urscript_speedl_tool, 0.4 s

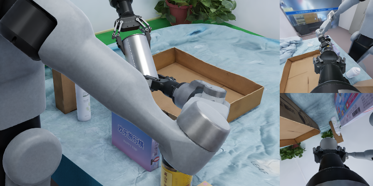R 7 614 1183, -61 6 79, -76 -34 -56, 82. L -8 559 1235, 27 62 -74, -95 6 -30, 82. Camera 809, 0 50 87, 100 0 0

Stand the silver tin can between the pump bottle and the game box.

speedl(in_tool([0.000, 0.001, 0.001, 0.00, 0.00, 0.00]), a=5) # right
rq_move(154) # right
speedl(in_tool([0.000, 0.001, -0.001, 0.00, 0.00, 0.00]), a=5) # left
rq_move(1) # left
